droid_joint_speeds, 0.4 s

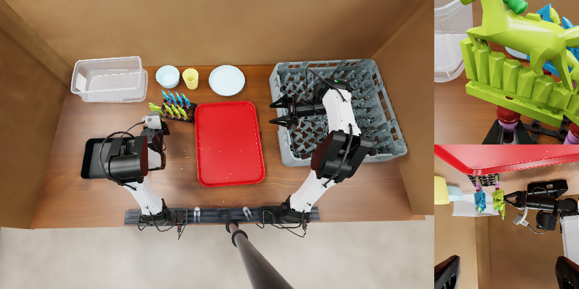R joints -15 118 100 -90 -61 75, 375 -192 203, 8 89 -46, -99 13 9, 67. L joints 7 117 28 75 1 2, 438 291 69, 97 8 -23, 8 -100 -1, 9. Camera 29 30 895, 31 -1 -95, -2 -100 0

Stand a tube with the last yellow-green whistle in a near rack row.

[0.00, 0.00, 0.00, 0.00, 0.00, 0.00, 0.27, 0.01, 0.06, 0.04, 0.02, 0.00, 0.00, 0.95]
